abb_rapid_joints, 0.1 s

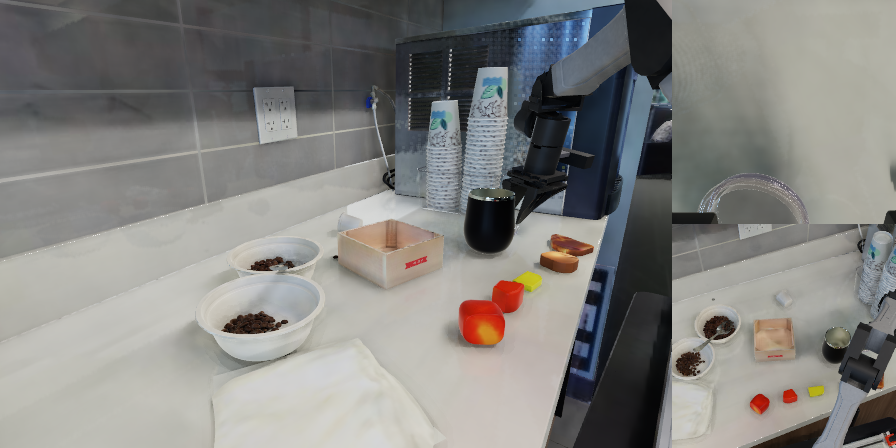R joints -46 130 108 -58 -4 62, 354 -293 45, 16 -7 -99, -94 29 -17, 26. Camera 103 481 280, 66 -68 -31, -72 -69 -4
MoveAbsJ [-45.8,130.5,107.7,-58.4,-3.7,61.8], vmax, fine, tool0;
g_MoveTo 26.1;

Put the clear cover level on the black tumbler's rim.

MoveAbsJ [-45.8,133.7,107.6,-58.6,-3.3,63.2], vmax, fine, tool0;
g_MoveTo 25.5;
